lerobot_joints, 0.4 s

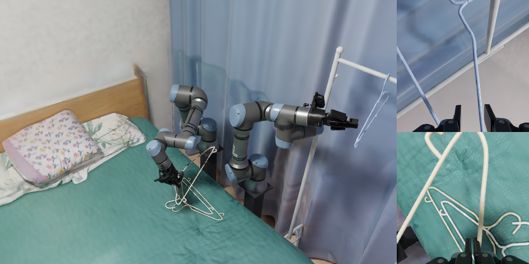R joints -50 -118 -72 -88 112 -17, 522 144 232, -33 21 -92, 75 -53 -39, 6. L joints -17 -92 -70 -8 131 -50, 128 805 859, -41 90 13, 55 13 82, 30. Camera 1254 1326 1598, -48 -65 -58, -81 59 0
{"right_j1.pos": -49.9, "right_j2.pos": -117.7, "right_j3.pos": -71.7, "right_j4.pos": -87.8, "right_j5.pos": 111.9, "right_j6.pos": -16.9, "right_grip.pos": 6, "left_j1.pos": -17.0, "left_j2.pos": -92.1, "left_j3.pos": -70.2, "left_j4.pos": -7.9, "left_j5.pos": 131.2, "left_j6.pos": -50.1, "left_grip.pos": 34}

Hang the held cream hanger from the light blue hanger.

{"right_j1.pos": -61.2, "right_j2.pos": -116.7, "right_j3.pos": -60.8, "right_j4.pos": -106.0, "right_j5.pos": 131.4, "right_j6.pos": 16.3, "right_grip.pos": 0, "left_j1.pos": -17.0, "left_j2.pos": -92.1, "left_j3.pos": -70.2, "left_j4.pos": -7.9, "left_j5.pos": 131.2, "left_j6.pos": -50.1, "left_grip.pos": 34}
